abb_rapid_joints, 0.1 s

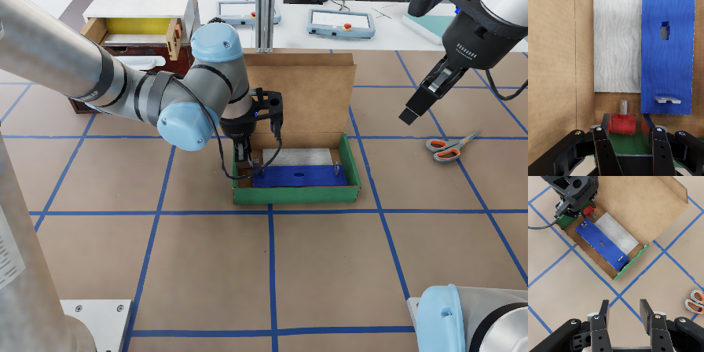R joints 86 -125 127 -106 -81 -50, 322 -220 272, 22 14 -97, 73 -68 7, 42. L joints -110 -107 -124 -26 86 68, 445 48 35, 17 -14 -98, -99 -2 -17, 46. Camera -78 32 577, 65 -3 -76, -2 -100 2
T_ROB_R: MoveAbsJ [86.3,-124.8,127.5,-106.3,-81.4,-49.9], vmax, fine, tool0;
T_ROB_R: g_MoveTo 41.9;
T_ROB_L: MoveAbsJ [-110.1,-107.5,-123.5,-26.5,86.3,68.3], vmax, fine, tool0;
T_ROB_L: g_MoveTo 45.7;

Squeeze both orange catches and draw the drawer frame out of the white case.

T_ROB_L: MoveAbsJ [-110.0,-104.8,-123.4,-29.2,86.3,68.4], vmax, fine, tool0;
T_ROB_L: g_MoveTo 46.2;
